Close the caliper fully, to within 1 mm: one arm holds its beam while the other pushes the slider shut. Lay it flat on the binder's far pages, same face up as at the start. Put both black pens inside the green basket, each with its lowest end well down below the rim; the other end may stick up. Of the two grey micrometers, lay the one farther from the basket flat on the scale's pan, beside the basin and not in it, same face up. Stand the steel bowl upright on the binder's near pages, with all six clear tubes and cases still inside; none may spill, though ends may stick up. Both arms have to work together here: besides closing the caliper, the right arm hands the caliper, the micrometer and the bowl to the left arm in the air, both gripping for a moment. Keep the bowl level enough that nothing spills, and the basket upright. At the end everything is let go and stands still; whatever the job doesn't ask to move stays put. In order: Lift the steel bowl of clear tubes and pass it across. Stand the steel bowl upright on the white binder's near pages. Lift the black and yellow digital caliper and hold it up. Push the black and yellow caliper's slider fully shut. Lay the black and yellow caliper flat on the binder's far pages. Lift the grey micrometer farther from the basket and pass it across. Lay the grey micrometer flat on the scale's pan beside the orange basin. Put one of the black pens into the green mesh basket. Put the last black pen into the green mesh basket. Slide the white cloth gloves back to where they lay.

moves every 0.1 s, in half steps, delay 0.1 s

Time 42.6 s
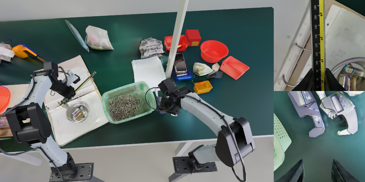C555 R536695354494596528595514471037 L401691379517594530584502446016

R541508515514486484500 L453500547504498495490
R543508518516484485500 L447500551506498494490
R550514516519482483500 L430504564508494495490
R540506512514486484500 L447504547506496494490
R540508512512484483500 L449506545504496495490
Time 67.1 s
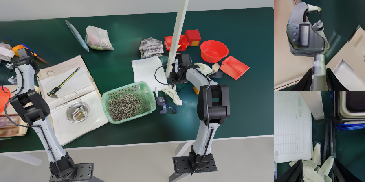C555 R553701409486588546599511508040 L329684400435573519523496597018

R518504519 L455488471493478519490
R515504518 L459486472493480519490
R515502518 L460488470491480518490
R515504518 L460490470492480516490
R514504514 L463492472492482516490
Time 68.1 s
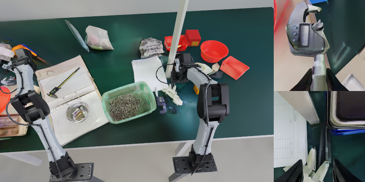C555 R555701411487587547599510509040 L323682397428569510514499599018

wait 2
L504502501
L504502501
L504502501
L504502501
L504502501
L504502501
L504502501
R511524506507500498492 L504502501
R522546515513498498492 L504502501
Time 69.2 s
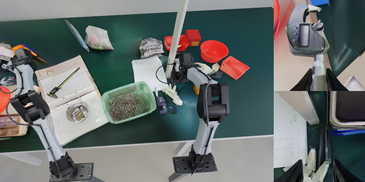C555 R556701413487586549599510509039 L323682397427568509513500599018

R520564503503498499495 L501506485
R509574486490498498500 L499510468
R495566492489498500500 L502506467
R491556497491498501500 L496476477
R488552498491498501500 L491458488509502505490
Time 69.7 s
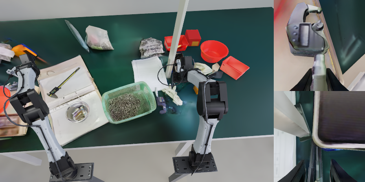C555 R559708418488583554599509508033 L324691394429570506513504599018

R487546500494498500500 L491462490509502505490
R488532504 L493470489508502503490
R490520505 L493474489
R490516505 L493474491
R491514507 L493474491506500502490
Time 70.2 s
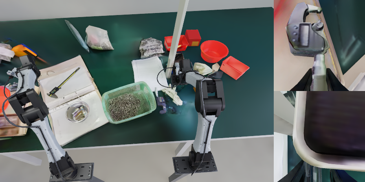C555 R559716419488585551599509508033 L324692394428569508513502599018

R490512509 L491478490
R488514509 L493484491
R489512507 L493484491
R490510503 L493484491
R490510503 L493482489
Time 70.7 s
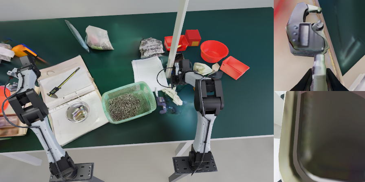C555 R559717420488585552599509508033 L324692394427568509513501599018

R490510503 L493482489
R490510503 L493484489
R490510503 L493484489
R490510503 L495484492
R490510503 L494484494
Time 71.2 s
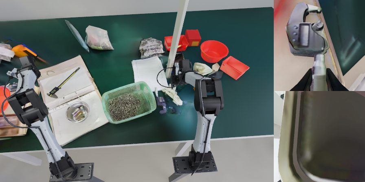C555 R559717420488585552599509508033 L323692393428568509513501599018

R490510503 L499484497
R490510503 L502486501
R490510503 L503488503
R490510503 L503492503
R490510503 L503496503
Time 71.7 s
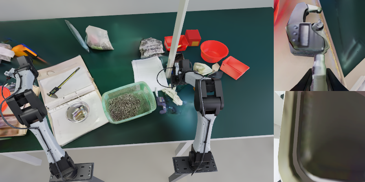C555 R559717420488585552599509508033 L322691392428568509512499599018

R490510503 L503498503
R490510503 L503498503
R490510503 L503498503
R490510503 L503498503
R490510503 L503498503
R490510503
R490510503
R492504499499498502508
R494500494499498502508
R496504494
R496506494
R496506494
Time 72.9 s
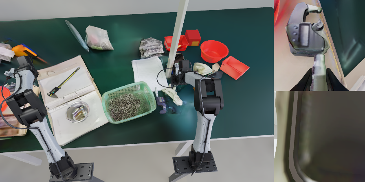C555 R559718420488585552599509508040 L322691392428569509513500599018

R494506494
R494506494
R494506494
R496506494
R496506494
R496506494
R496504494
R496504494
R496502494
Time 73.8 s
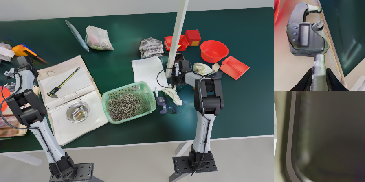C555 R559718420488585552599509508040 L322691392428569509513500599018

R496502494
R496502494
R496502494
R498500495
R497500497
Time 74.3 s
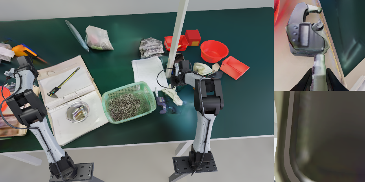C555 R559719420488585552599509508040 L322691392428569509513500599018

hold
hold
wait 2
R498498499500500500495 L500500500500500500528
R498498499500500500495 L499498502500500500528
R498498499500500500494 L499502502500502500521
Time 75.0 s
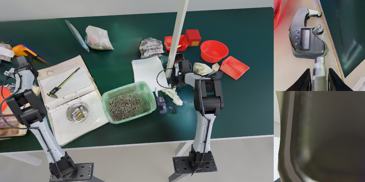C555 R558719420488585552599509509037 L322689392427567509512500599035

R503498499500500500494 L504516501
R504498499501500498494 L506528502496504494500
R504498499501500498494 L508530503496504494500
R504498499501502498494 L506530502496504494500
R506498500501502498494 L506530500496502494500
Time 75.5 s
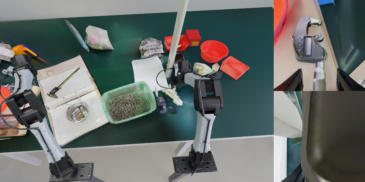C555 R557719420486585551599510510027 L321686392425566510512498599045

R508498501501502498494 L506530500496502494500
R508498501501502498494 L504528499496502494500
R508498501501502498494 L503522499
R506498500501502498494 L503518499
R506498500501502498495 L502516501
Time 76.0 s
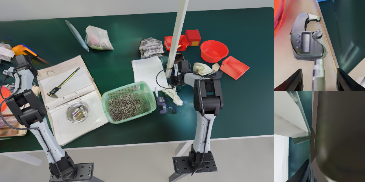C555 R557719419486585551599511510021 L322688392427567510513499599045

R506498500501502498507 L500514500
R504498499 L500512500
L498510499
R504494501507502498500 L497498501
R504490501513502498500 L497484503
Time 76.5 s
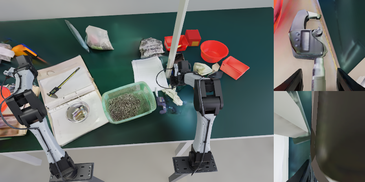C555 R557719419486584552599511510021 L322689392427568510513500599045

R503484503522502499500 L495458507
R502478505528502499500 L491428514507500505500
R502474507533500502500 L502406507509508503500
R501470509535500502500 L514398497506518500500
R499470508527500501500 L518412492504518499500
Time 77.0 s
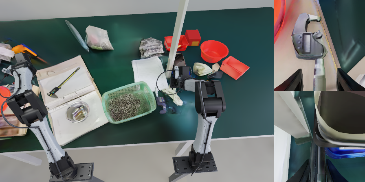C555 R557718419486574566599509512021 L323687392429570508515504599045

R498466510529500502500 L528406489508528501500
R498460512537500503500 L535410481509536499500
R497456514544500503500 L541426475504544495500
R497452514544500503500 L542442473498548493500
R496452516541500504500 L540454472496550492500
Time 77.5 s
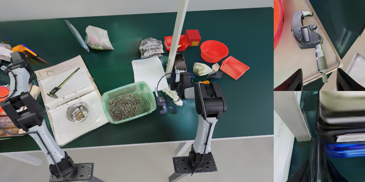C555 R557716419485556581599507513021 L330680389436574520535505594045

R498458516537500503500 L538456471496552492500
R499446508516500502500 L539454474501552492500
R497442497495498502500 L541450475503552492500
R494440498495496502507 L530450483505538498500
R494414500495496502500 L531452484503540497500
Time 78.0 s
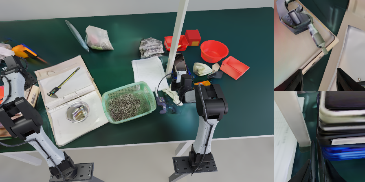C555 R558710418487549586599505512018 L338679384451581532562506578045

R493424489480496501500 L535458479502544494500
R495418483474496501507 L543460469499548491500
R495400492480496503500 L546456468499550491500
R496398494480496503500 L549454471501552492500
R496406492478496503507 L549456471503554492500
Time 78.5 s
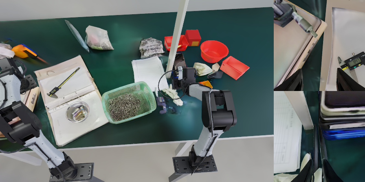C555 R559703408488571569599507510014 L345678379468586539581504559045

R479412486477496500500 L535460479506540496500
R465414479477496498500 L521462489509524499500
R443424486489494496507 L511464493508512501500
R418436492501492498500 L508466490508506501500
R410450491503492497500 L503466491508502501500
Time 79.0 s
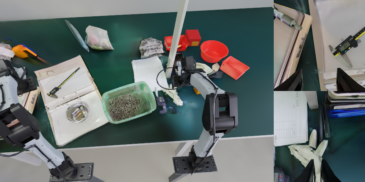C555 R555694399491587548599505511011 L350676377479588543591501542045

R437460496504498499507 L502464490508500501500
R438458501508500501500 L501468492506500502500
R431458496508500501500 L499478496
R412458489507496498507 L500488500
R432458499508498503500 L497494501
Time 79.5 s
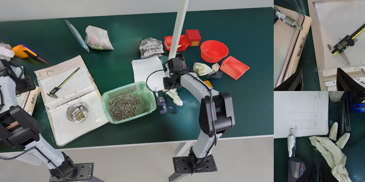C555 R541693393494589544599499516007 L350673376479587545591500541045

R434460500508500503500 L497494501
R430464494506500500507 L497494501
R409468486505498498500 L497494501
R429472497506498502500 L497494501
R432478499504500501507 L497494501
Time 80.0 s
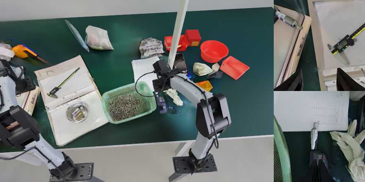C555 R528690388496589545598494521004 L350673376479587545591500541045

R428488493501500498500 L497494503
R413492488499498497500 L499494504
R425496494500500500507 L499494502
R441496500500502500500
R449494501
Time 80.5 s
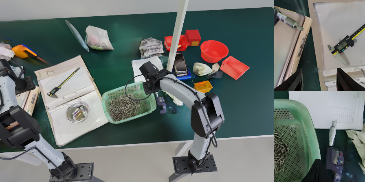C555 R516688384498590544597490524000 L350672376479587545591500541045

R445494499499500502500
R447496500
R452498502499500502500
R458498504
R461498503
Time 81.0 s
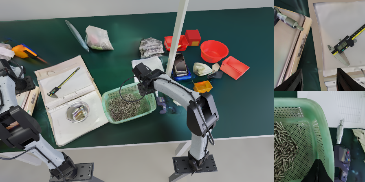C555 R510688382500590543596488525000 L350672376479587545591500541045

R463498503
R463498503499500502500
R463498503
R466498505
R472500507
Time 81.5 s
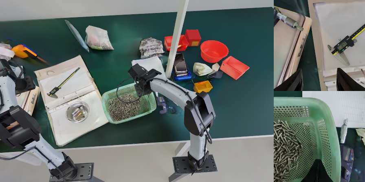C555 R507688380502590543596486525000 L350672376479587545591500541045

R476500508
R476500508
R476500508
R476500508
R482502504
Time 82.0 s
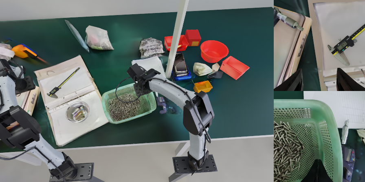C555 R506687381502590544596486525000 L350672376479587545591500541045

R489502502
R493500502
R494498500
R496500499
R497502497
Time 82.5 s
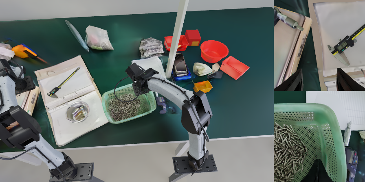C555 R504687382501590544596487524000 L350672376479587545591500541045

R499502497
hold
hold
hold
R528504512501502503514
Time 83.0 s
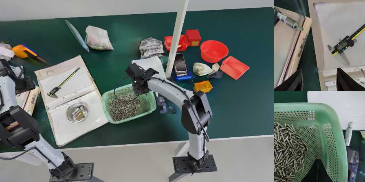C555 R503687382500590543596488525000 L350672376479587545591500541045

R554506526502504505510
R573508533502504507500
R593500536504504508509
R590486535507502509509
R585482531507500509505
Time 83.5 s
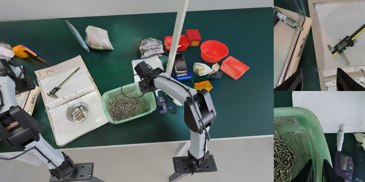C555 R513691388499590543598492520017 L350672376479587545591500541045

R583488528507500509507
R585496529505500508507
R584498526505500508500
R582502527505500508506
R580504527507498511506
